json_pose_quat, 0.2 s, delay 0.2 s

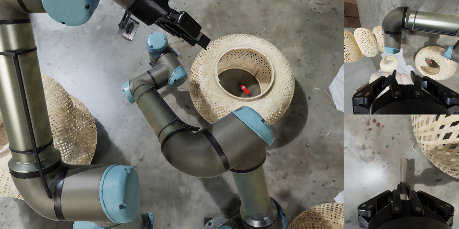R 628 67 56, 0 0 -100, -72 -69 0, 23. L 462 -77 644, -17 -75 -64, 50 49 -71, 49. Camera 108 -81 1194, 30 8 -95, 10 -99 -5
{"right": {"position": [0.628, 0.067, 0.056], "rotation": [0.001, -0.920, 0.393, 0.000], "gripper": 0.023}, "left": {"position": [0.462, -0.077, 0.644], "rotation": [0.037, 0.273, 0.864, -0.422], "gripper": 0.049}}

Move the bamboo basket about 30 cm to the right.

{"right": {"position": [0.629, 0.067, 0.042], "rotation": [0.000, -0.918, 0.395, -0.001], "gripper": 0.000}, "left": {"gripper": 0.048}}
